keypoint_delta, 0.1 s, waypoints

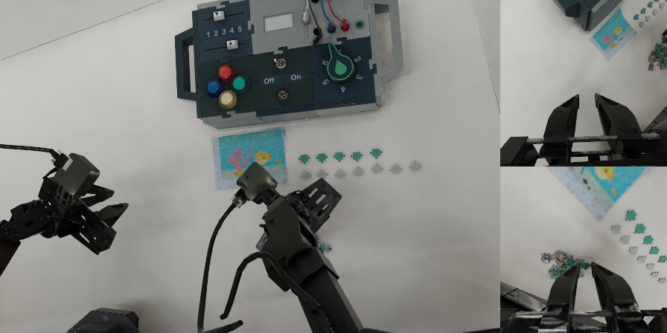R -145 820 -39, -3 100 -5, 69 6 72, 20. L -465 722 0, 23 94 24, 78 -3 -63, 30. Camera 859, -29 95 7, 96 29 0

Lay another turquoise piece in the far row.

R524501522502500510500499496 L502500500500501497493500503
